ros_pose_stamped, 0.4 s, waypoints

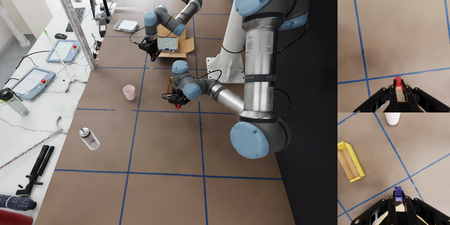R 523 4 112, 0 -7 -100, 88 -48 4, 22. L 342 403 79, 0 0 -100, 99 -15 0, 20. Camera 372 1111 1020, 2 -57 -82, -100 -3 -1
right_pose: {position: {x: 0.5229, y: 0.0036, z: 0.1116}, orientation: {x: 0.859, y: 0.511, z: -0.016, w: 0.031}}
right_gripper: {position: 0.0215}
left_pose: {position: {x: 0.3424, y: 0.4031, z: 0.0793}, orientation: {x: 0.758, y: 0.653, z: -0.001, w: 0.001}}
left_gripper: {position: 0.0202}

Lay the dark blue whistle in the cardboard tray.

right_pose: {position: {x: 0.4054, y: 0.1483, z: 0.1013}, orientation: {x: 0.762, y: 0.648, z: -0.003, w: 0.008}}
right_gripper: {position: 0.0000}
left_pose: {position: {x: 0.3422, y: 0.4034, z: 0.0787}, orientation: {x: 0.757, y: 0.653, z: -0.001, w: 0.001}}
left_gripper: {position: 0.0001}
